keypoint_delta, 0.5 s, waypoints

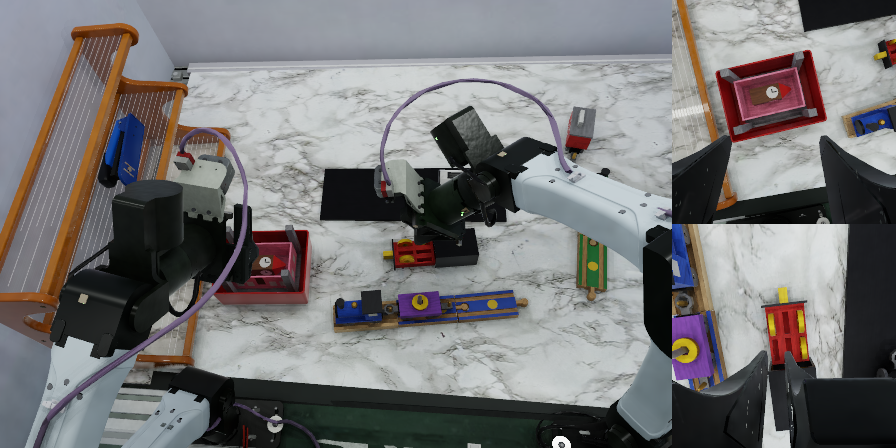R 46 767 414, -66 75 5, 7 -1 100, 15. L -227 644 350, 21 64 74, 96 -1 -26, 70. Camera 865, -10 86 50, 99 12 0

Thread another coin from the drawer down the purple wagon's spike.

R496519499507505503504504494 L500500500504500499496501501
